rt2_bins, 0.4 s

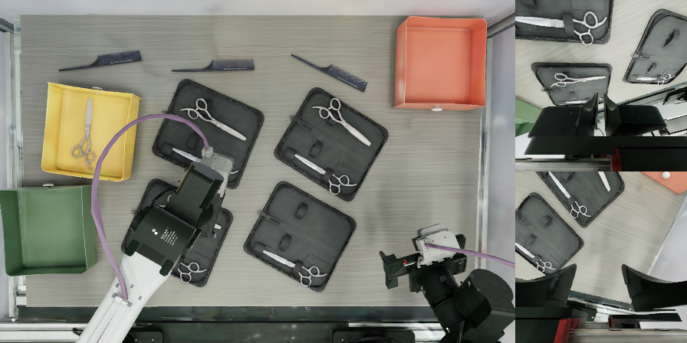R 274 -323 156, 59 13 -80, 33 -94 9, 92. L 329 88 116, 6 -18 -98, -32 -94 16, 10. Camera 450 -5 844, -3 -2 -100, 1 -100 2

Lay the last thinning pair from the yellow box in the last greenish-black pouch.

0 120 130 123 131 137 129 1 173 202 128 125 96 153 197
